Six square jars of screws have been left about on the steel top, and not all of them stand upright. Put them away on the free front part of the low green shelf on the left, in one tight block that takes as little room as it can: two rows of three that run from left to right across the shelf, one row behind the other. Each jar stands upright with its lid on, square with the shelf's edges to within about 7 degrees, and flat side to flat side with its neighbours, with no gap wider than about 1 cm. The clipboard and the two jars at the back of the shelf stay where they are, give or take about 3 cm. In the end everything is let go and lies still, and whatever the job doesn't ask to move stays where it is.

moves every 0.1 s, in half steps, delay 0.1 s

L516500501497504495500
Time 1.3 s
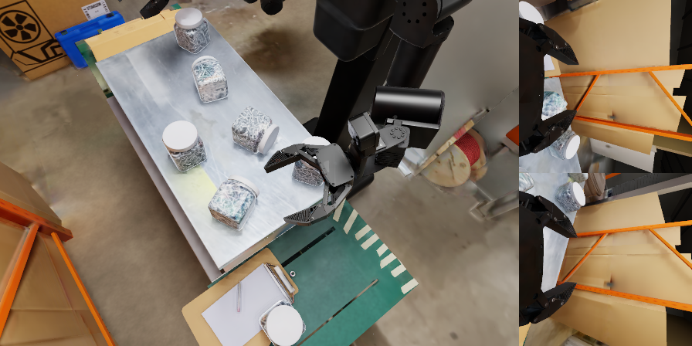C564 R406636436437528427424499565103e511663499 L501634299408526470470503595103e594664371

L533500498494510489500
L554502499491520478500
L565506500488528468500
L570504504482530462500
L568504514480532458500
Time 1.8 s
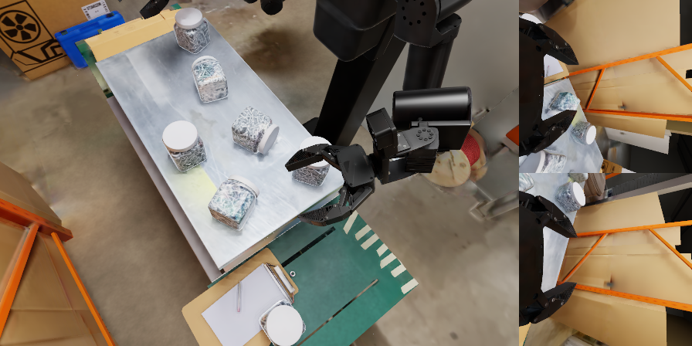C564 R406636436437528427424499565103e511663499 L512634301410542485491515598103e606656359

L544506536480536458500e586418419
L519506549482536457500
L507512560481536456500
L499514564480536458500
L507524564480538458500
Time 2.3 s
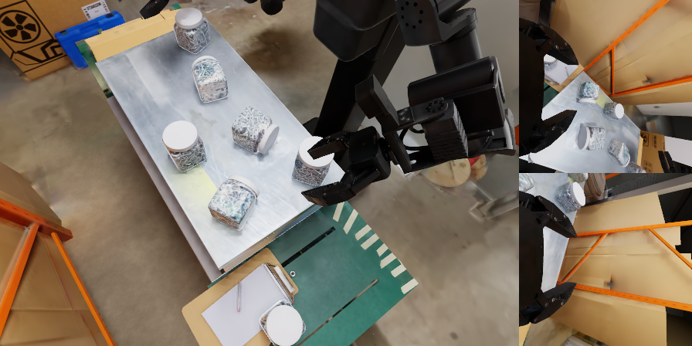C564 R406636436437528427424499565103e511663499 L518637316432573504534526590103e622634339

L515528558481538460500
L523532553483538459500
L529536550483538459500
L531536547481538460500
L533538546480538458500e491378457
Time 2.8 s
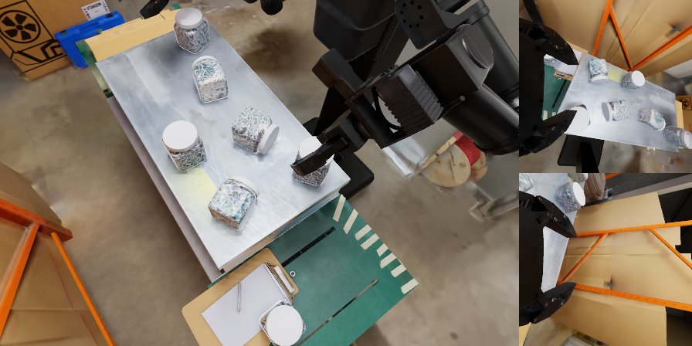C564 R406636436437528427424499565103e511663499 L524646330465593510570519569103e622606327

L536538542481536460500e486342460
L537534532480534461500
L538532525481528467500
L543540530482528466500e434354499
L545554542490522472500
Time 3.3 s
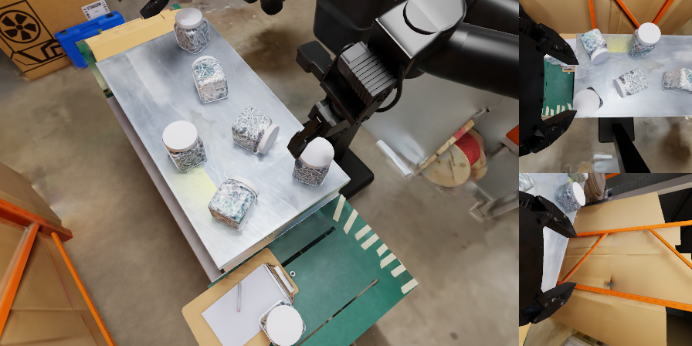C564 R406636436437528427424499565103e511663499 L532654339491600503588506548103e617575322

L538550539494514480500
L527546526499508489500
L515540515500504496500
L508532507
L506524503
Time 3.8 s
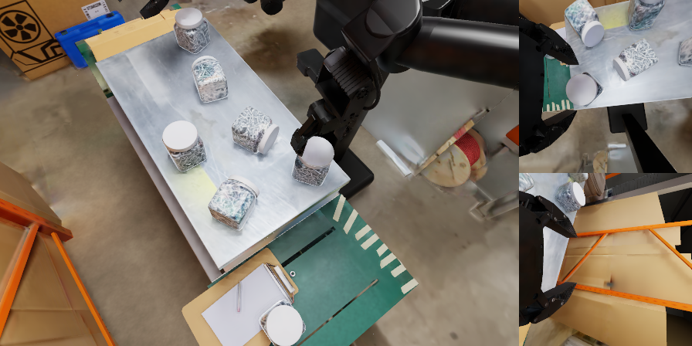C564 R406636436437528427424499565103e511663499 L536664344499600500591501542103e609568321

L503512501
L503506501
hold
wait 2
L502516504
L501530506499498498500
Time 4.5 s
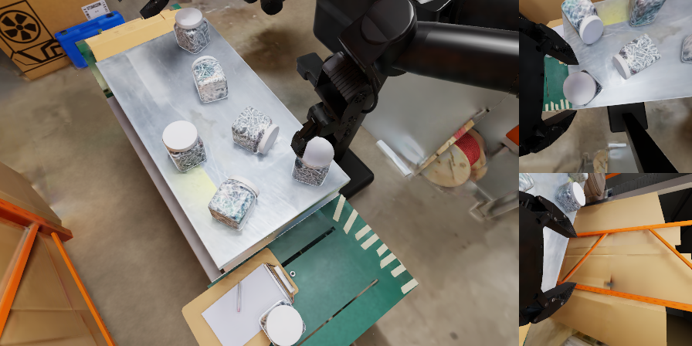C564 R406636436437528427424499565103e511663499 L536666344499600500591501542103e607568320

L505536506
L505534504
L505526502
L503520501
L502514499500500500465
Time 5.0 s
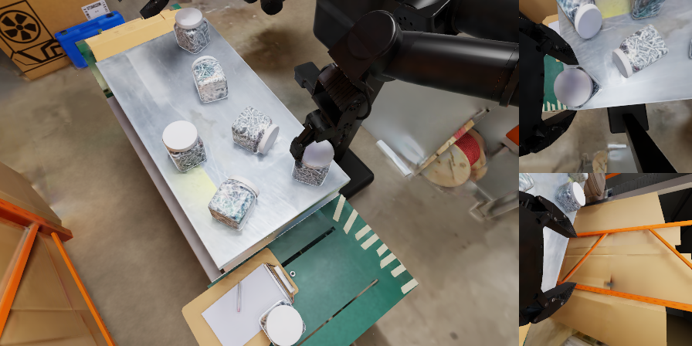C564 R406636436437528427424499565103e511663499 L537673345500600500590500543101e603569319

L503510501500500500465
L501504502500500500470
L501502502500500500479
L501500502500500500479
L500500500500500500479
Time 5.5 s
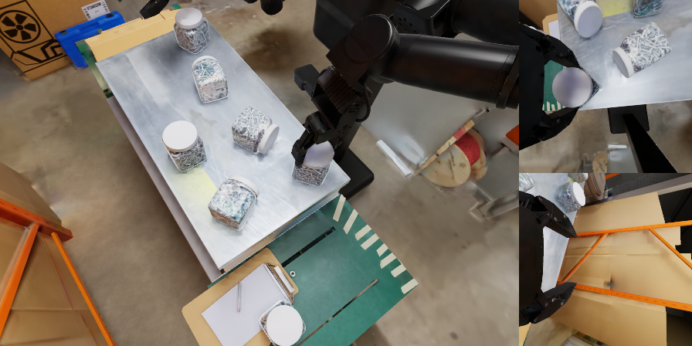C564 R406636436437528427424499565103e511663499 L537674345500600499590500543090e603570319

L500488500
L500476500e509482509
L499468471501494502490e533488512
L492464437498488505490
L490472395497466506490
L491478379497454506490
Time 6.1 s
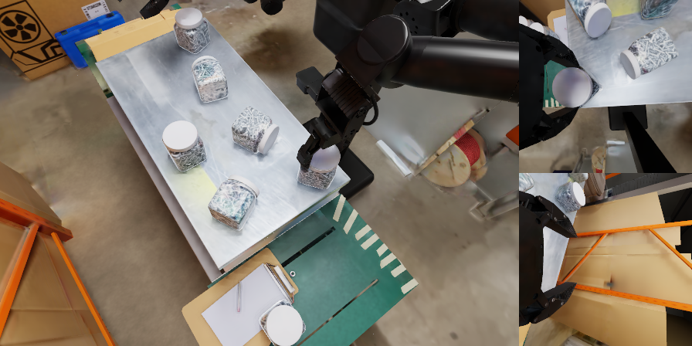C564 R406636436437528427424499565103e511663499 L540670333502600502583497556090e610570320

L497484369496446505490
L498484370496442505490
L499488374497442504490
L498490372497444504490
L504528392498448501490
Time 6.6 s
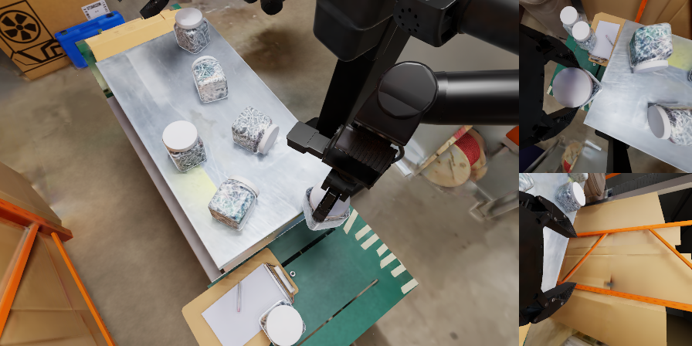C564 R406636436437528427424499565103e511663499 L541669301500600500545500589090e612576320

L510562411498452501490
L516598458502464499490
L515616485501472497490
L504606503502484499490
L495588503499492498490
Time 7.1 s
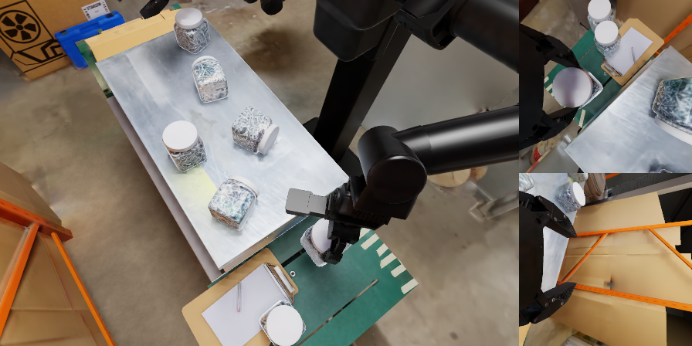C564 R406636436437528427424499565103e511663499 L544691293500600501521499598090e605581317

L487560498
L486540498
L486524498
L486514498
L487502496
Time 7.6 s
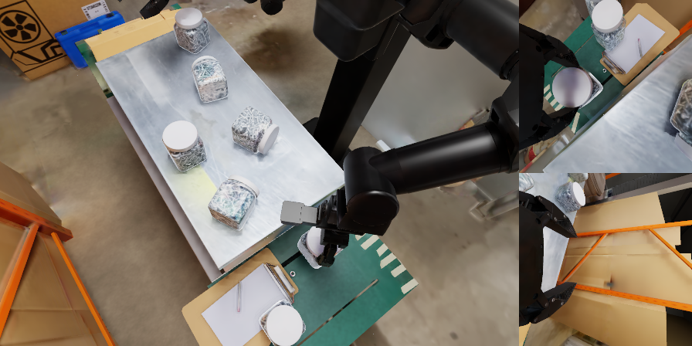C564 R406636436437528427424499565103e511663499 L543703294501600500519500598090e599584315

L488496495
L487492493
L486492494
L486492494
L487492496
L491494496
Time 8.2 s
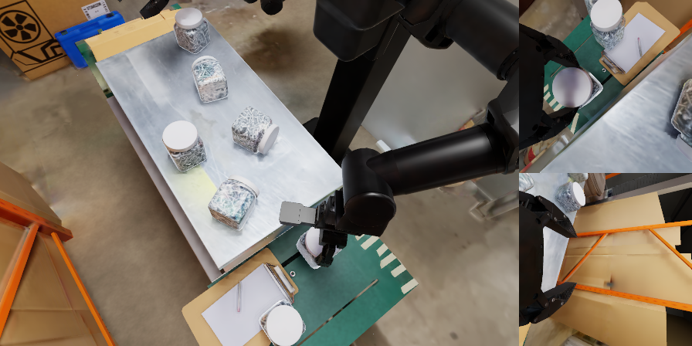C564 R406636436437528427424499565103e511663499 L542703294501600500519500598090e598585315

L494494497
L495496498
L496496497
hold
hold
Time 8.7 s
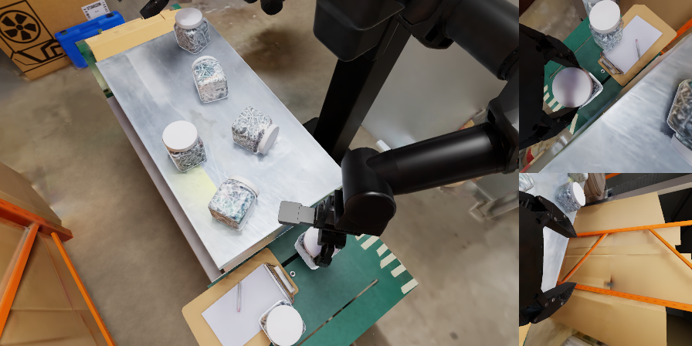C564 R406636436437528427424499565103e511663499 L541702294500600500519500598090e597585315

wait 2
L496520502
L492540502
L492554506
L497558511
L498548510
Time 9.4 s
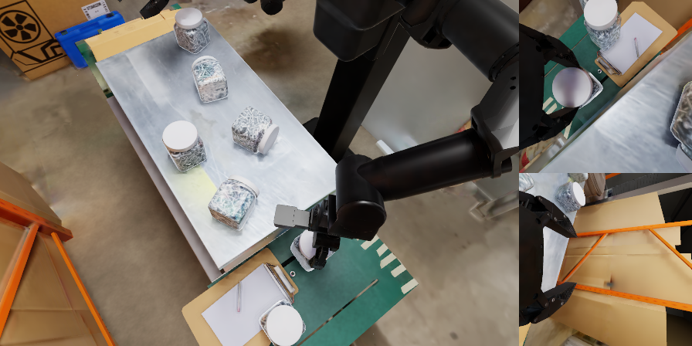C564 R406636436437528427424499565103e511663499 L539710293499600499519501598090e593587314

L499538507
L498526505
L500520504
L501514506502500499514
L502510504502500499513
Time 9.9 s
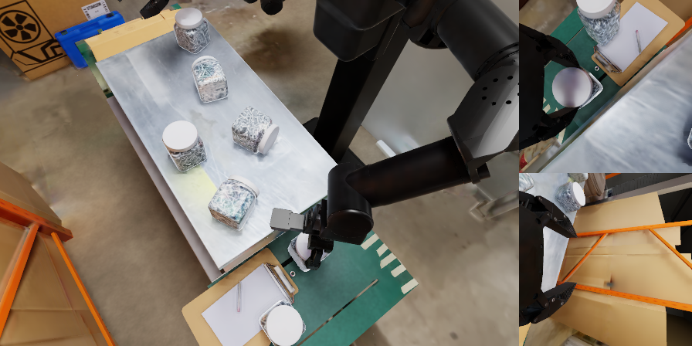C564 R406636436437528427424499565103e511663499 L537716294500600499520501598093e589589314

L502506504502500499511
L510508506502500499506
L515510508
L515510508
L514508506
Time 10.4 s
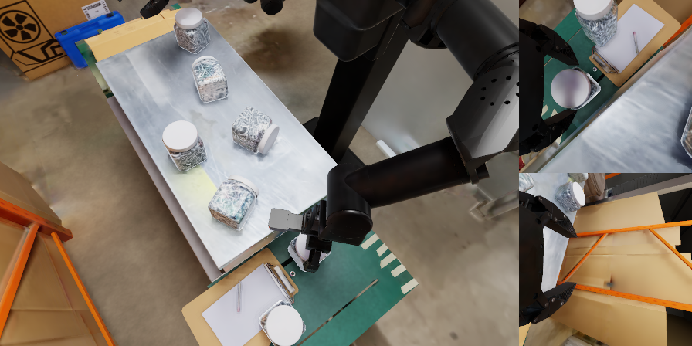C564 R406636436437528427424499565103e511663499 L536715293499600499520501598102e589590314

L510508506
L507506505
L506504503
hold
hold
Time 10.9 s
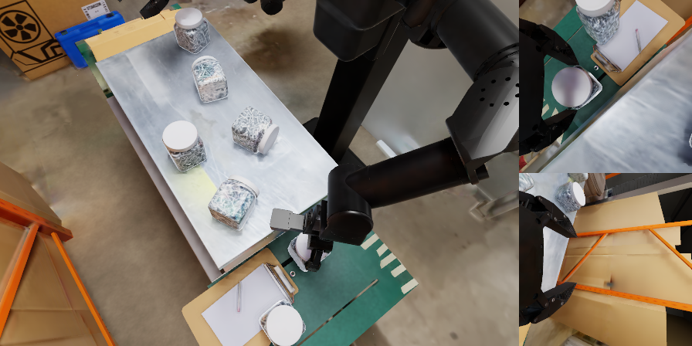C564 R406636436437528427424499565103e511662500 L538716294500600500520500598102e590589314

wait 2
R516508496504492500500 L500482500
R534514491508486498500 L500464500
R556524486516470496500 L494428497502500504500
R571532481522456495500 L493400495502502508500
R574538486528452497500 L486374491507506526500
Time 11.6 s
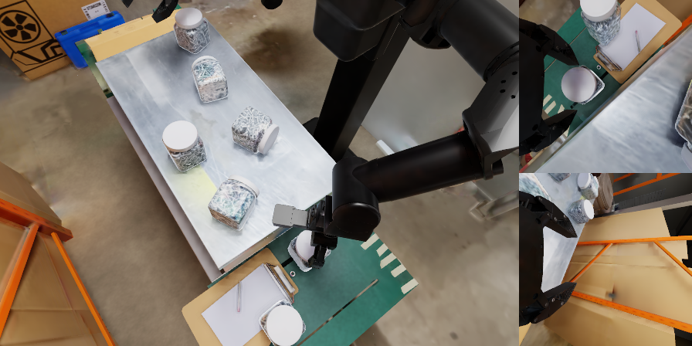C564 R417640432454536419412495547103e509659509 L539705295499600502521498598102e599589316

R578542484529450496500e468448589 L486360494513508538500
R579542483529448494500 L478358509517506550500
R579544483529448494500 L462358527518506556500
R579542483529450494500 L442388566522508559500
R581542482529448494500 L435414591522508559500
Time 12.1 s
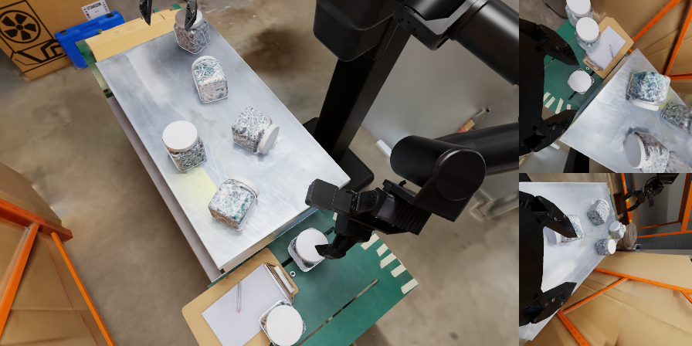C564 R438650428495558419400494501103e499647526 L534673302463591519532493594102e628604328

R578540482525454496500 L439448611522510554500
R576540481520460496500 L439468616521510552500
R577540478514470497500 L437484621522512551500
R571540481512478498500 L438494623523512549500
R552536484506486499500 L440498622523512549500
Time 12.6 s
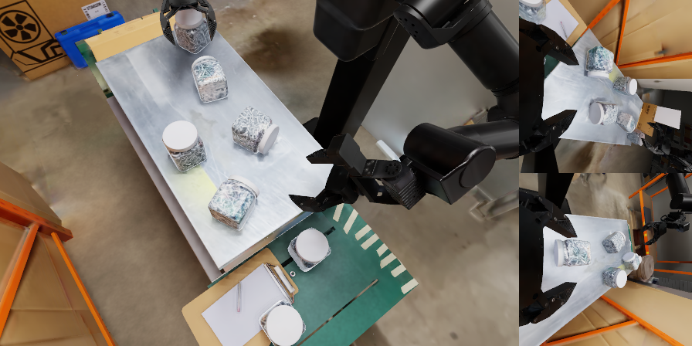C564 R459661422522570432405500468103e491639530 L516665335428556542547495588102e636630348

R529532487503494501500 L439496625523512549500
R515528490 L441498624522510543500e481582580
R510522493 L441496624519508537500e471578578
R503512496 L448488608516506530500
R501504497 L461488593512506523500
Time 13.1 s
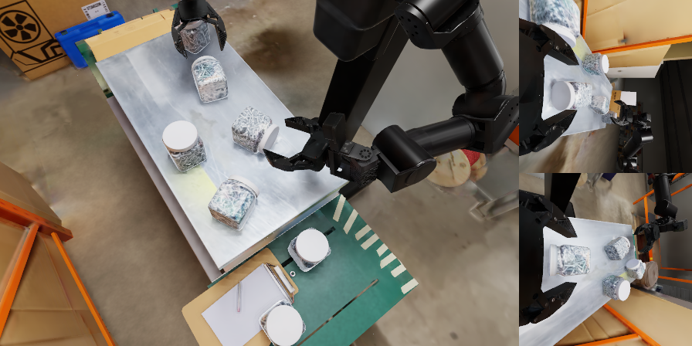C564 R462666421523571433406500467103e491639530 L503664362419525554555498584102e634644362

L470502559506504515500
L476520533504502507500
L483522511
L488518506
L491508500
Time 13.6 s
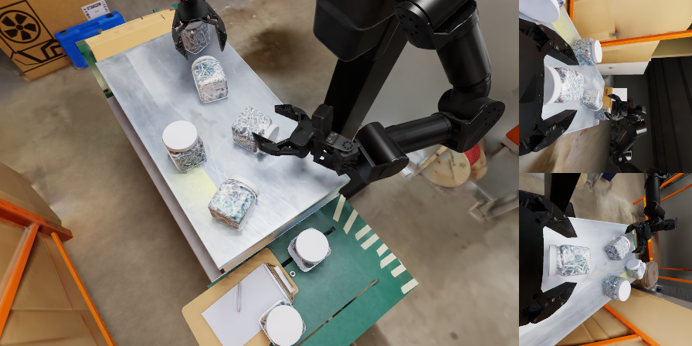C564 R462666420523571433406500467103e491639530 L498667371419517556557500582102e630650368

L496502500
hold
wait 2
R503520492 L489514501500496500500
R502540483 L480530504500492500500
R509564477 L473546512
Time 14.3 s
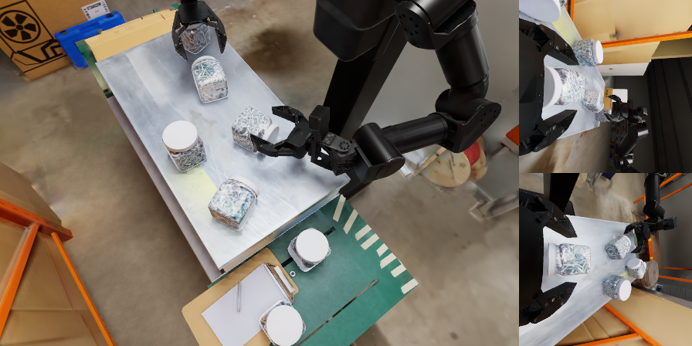C564 R461671418522571433406499467103e492641529 L495672372417518553554500584102e628652369

R511576474 L471552518
R514568479 L474544516
R513552486 L479532511
R507536492 L485522506
R506528495 L488518504
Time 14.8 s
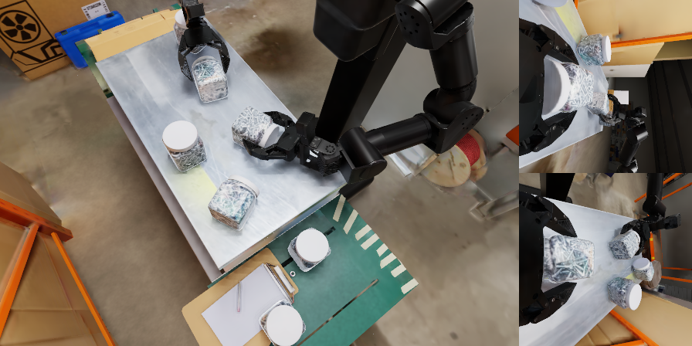C564 R463684414523571433406499467103e494644527 L490681375417517553554500584102e623655372

R504516495501498497465 L492512502500500500466
R504510498501498497465 L494508501500500500466
R502502499500500500470 L497500499500500500471
R500500500498500501478 L497500499500500500478
R500498500500500500478 L499498498500500500478
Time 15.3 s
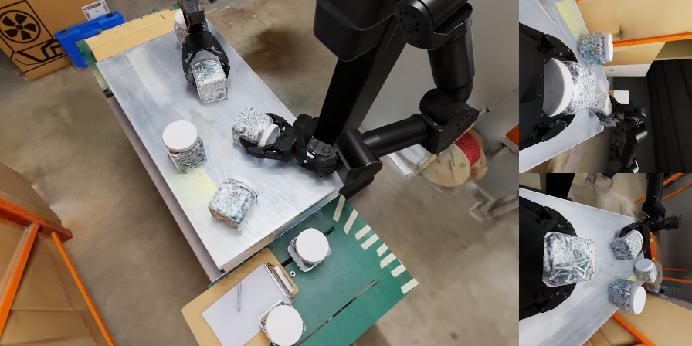C564 R464686413524571434406500466092e494644527 L489682376417517553554500584091e622656372

R500498500500500500478 L499498498500500500478
R500486500 L499486498
R500474500 L499474498
R501460497499496503490 L510452484497500499490
R500448491497494508490 L518434470496502500490
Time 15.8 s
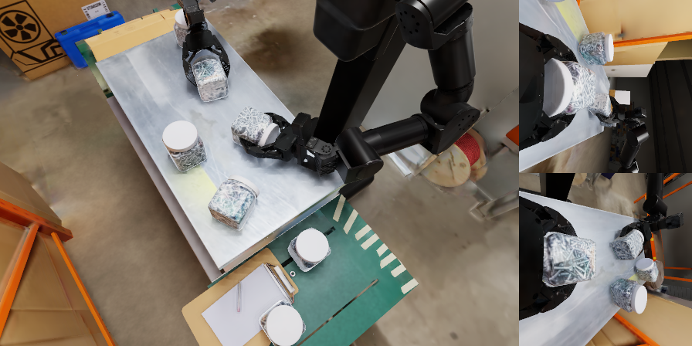C564 R464685414524572435406502467092e493643526 L490680375418520553554498584092e624654369

R500452487501484520490 L540448429485504492490
R501462484504476529490 L561474400476506481490
R503470480508468537490 L570486380468508474490e529444426
R508474476511462542490 L570488384465510471490e519440424
R508478473511458546490 L568488383464510469490
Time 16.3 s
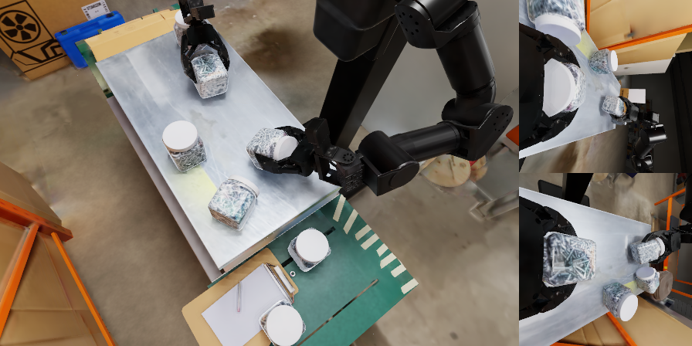C564 R464679411516583447418481446092e482637524 L507676349429549551560503580091e630641353

R508480471511458546490 L568488383464512469490
R508484473512460544490 L567486382464512469490
R508484471510460545490 L567488379464510469490
R508486471510460545490 L568488381464510469490
R506486472510462545490 L568488383464512469490
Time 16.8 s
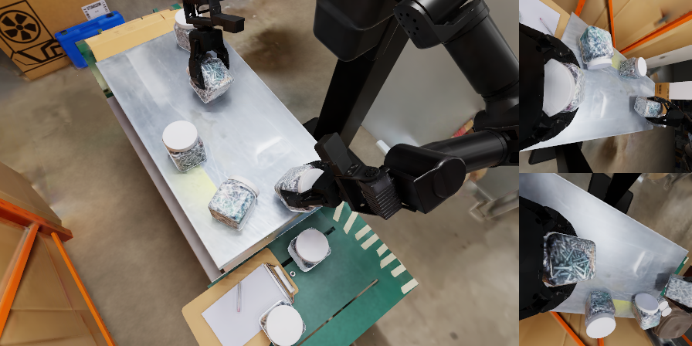C564 R465679407498592461452465419092e471632515 L526676320454581537569507572091e631624338

R507486469510462545490 L565488382464512469490e488436456
R508486469512462544490 L566488380465512468490e487440462
R508486469512462544490 L564490381465510468490
R504486469510462545490 L563492379464510469490
R502488470510462545490 L566506384464512467490
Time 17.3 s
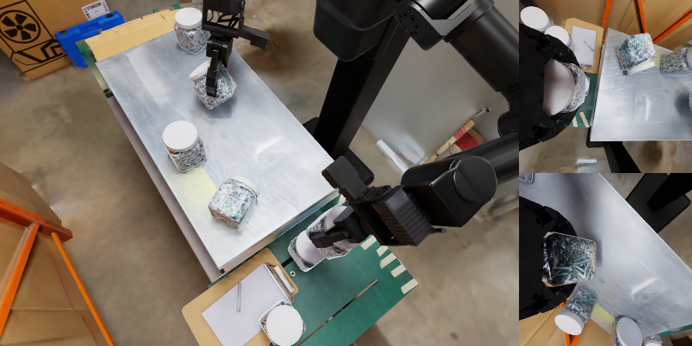C564 R467679402476592468492465407092e466631505 L542677294480597515577506564091e628610329

R502488470512464544490 L569520387464510467490
R502488470511464542490e477486456 L561546405468510469490
R502486470511464542490e478482457 L553570420473508474490
R499486471510464545490 L538598455481508476490
R500488470509464543490 L525614478482506478490e387404453
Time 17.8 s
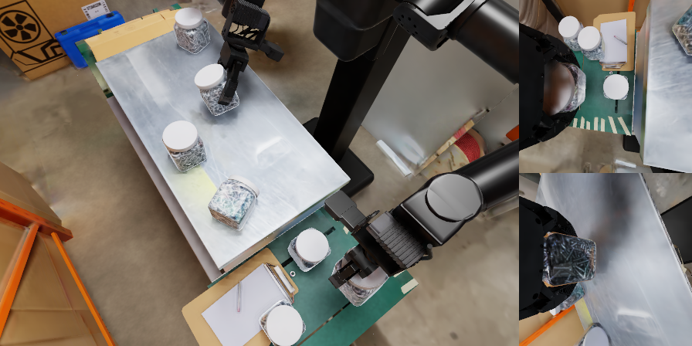C564 R468679396452581466537484409092e462630495 L555696272503599490581504558091e617595321

R502496474510470536490 L517604493487508480490
R499498476508476532490 L509598504495506487490
R498502483504482525490 L498570505499504494490
R497508490503486519490 L491546500
R495508494501492511490 L487528498
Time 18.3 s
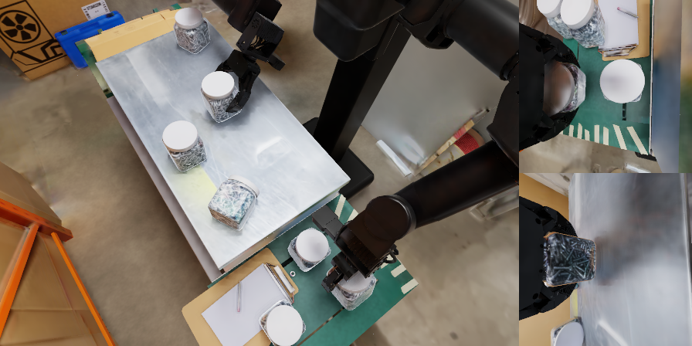C564 R469683393442573462555500416092e461630490 L557715273510599486583500556091e601588315

R495506494498498505490 L487518496
R494496492 L488506495
R496492493 L490498494
R497488490 L489492492
R496486493 L489492492
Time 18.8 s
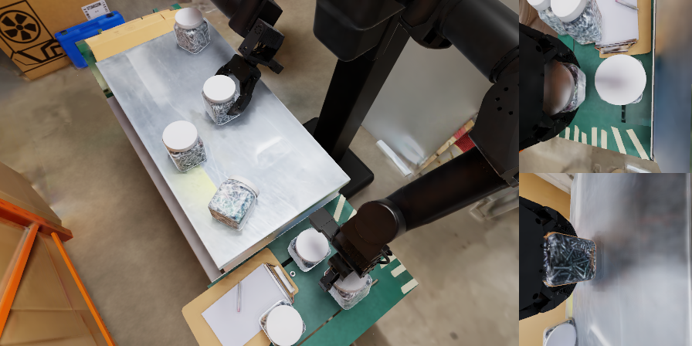C564 R469684393442572462555501417092e461630490 L556718273510599486583499555091e597589315

R496486493e495490498 L489492492
R496488493 L489492492
R497492495 L492494493
L493494495
L495496496
L498498496
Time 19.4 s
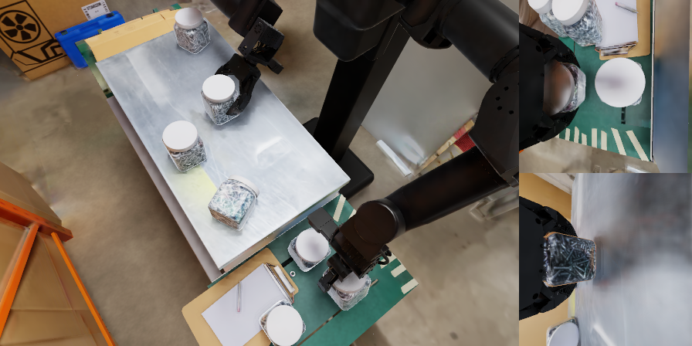C564 R468683392441571462555501417092e461630489 L555717273509599486583500555091e597589315

hold
hold
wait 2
L497502504503500501490
L495502507506500503490
L491504514514498509490
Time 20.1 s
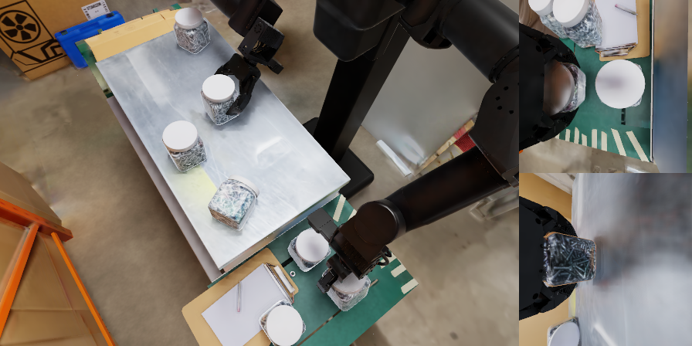C564 R468683392441571461555501417092e461630489 L554716273508599487584500555091e597590315

L491508518520498512490
L494510519523498513490
L493512522524498515490
L493512522523498513490
L495512521522498511490
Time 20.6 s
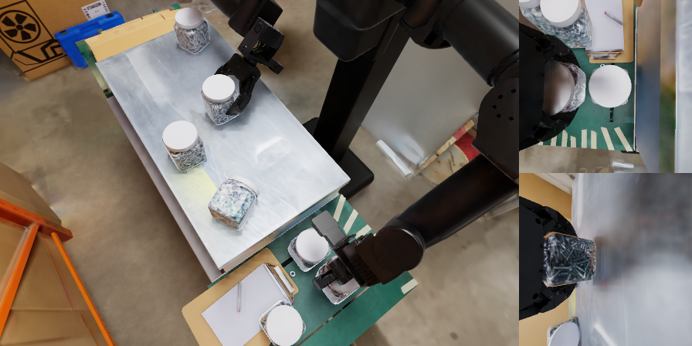C564 R468683392441571461555501417092e461630489 L550717278495600506583501555091e598593315

L498510514515500508490
L499508512510500506490
L502506508506498503490
L501504506
L499502507
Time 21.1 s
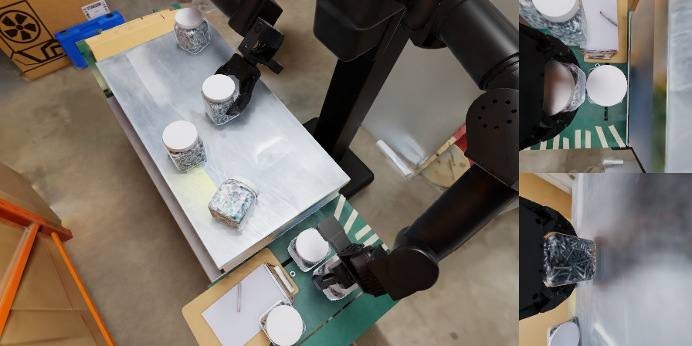C564 R468683392441571461555501417092e461630489 L550719279491599514583500556091e597596315

L497502508
L497502506
L499502503
L501500502
hold
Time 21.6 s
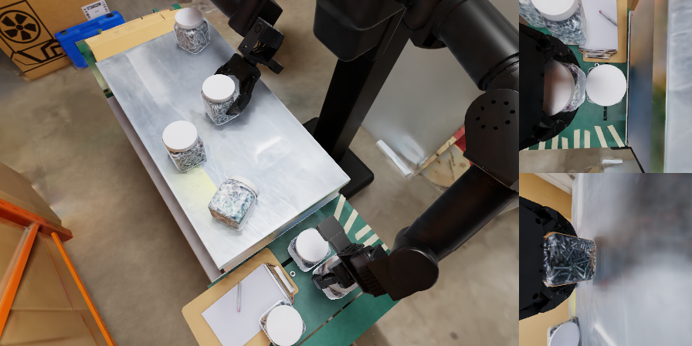C564 R468683392441571461555501417092e461630489 L549719280490598514583500556091e596596315

hold
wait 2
R501512502 L496516500
R501524502 L492534502
R501528502 L491546509
R499524503 L495548512
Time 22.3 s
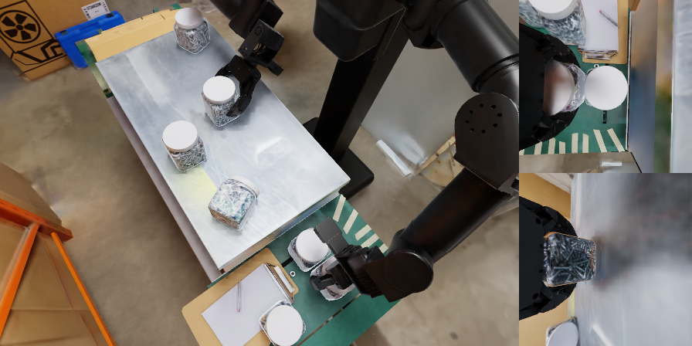C564 R469686392441571461555501417092e461630490 L547723280489598514583501556091e593599315

R498514501500500500514 L497540508
R498510501500500500512 L499530507
R499506503500500500510 L501522506
R505514509504500498505 L500516504
R505516509 L499512503501502497514
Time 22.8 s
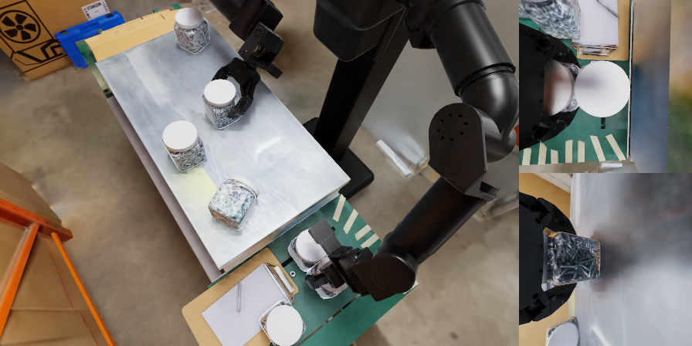C564 R468685391440569460555499417102e462631490 L547730281490598514583500556091e588604315

R503516510 L499508503499502498512
R502514508 L499506503500500500510
R501508506 L506506503502500499506
R500506504 L512508505
L513510507
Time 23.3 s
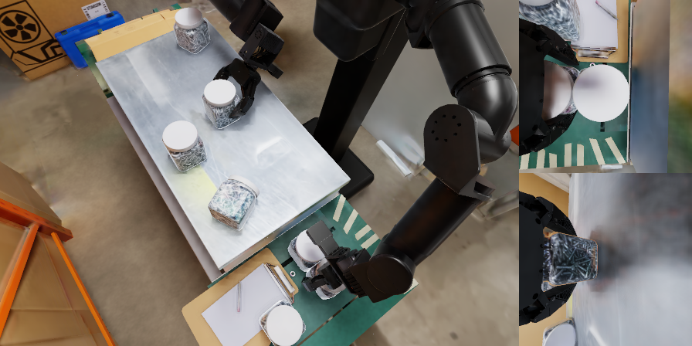C564 R468687392441570461555500417102e462631490 L545730280489598514583501556102e587604315

L511510508
L510508506
L506504503
L505502502
hold
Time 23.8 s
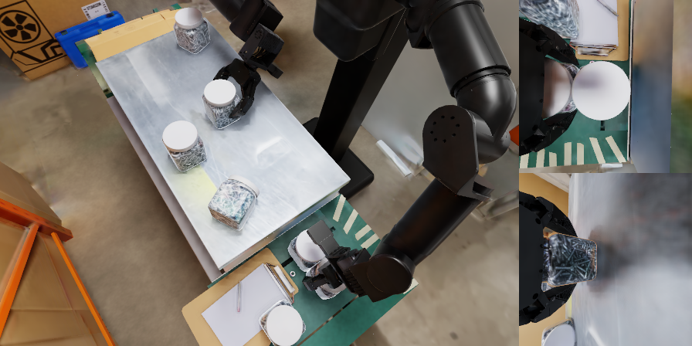C564 R468687392441570461555500417102e462631490 L546731281490598515583500556102e588604315

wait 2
R505484502 L502484499
R510468506 L502466499
R513448507 L497446490
R513440507 L494436489
R517428507 L494428489
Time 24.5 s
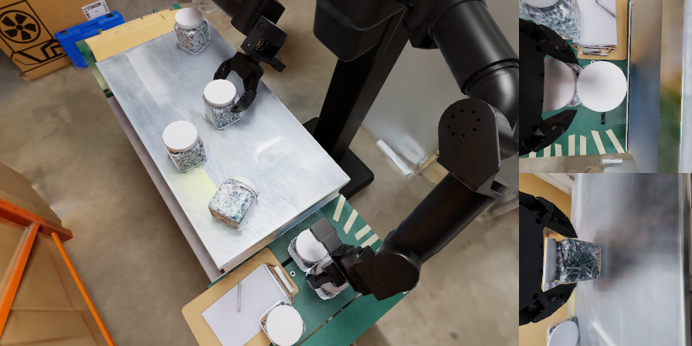C564 R471678395441571462555501416102e460627491 L548721281492598515583498555102e594598315

R521420509 L493420490
R496414527500498496500 L485412492497492508500
R471412544503496489500 L477404494498484513500
R436438576510498484500 L463404506497470524500
R426470600516498478500 L451406510497460533500
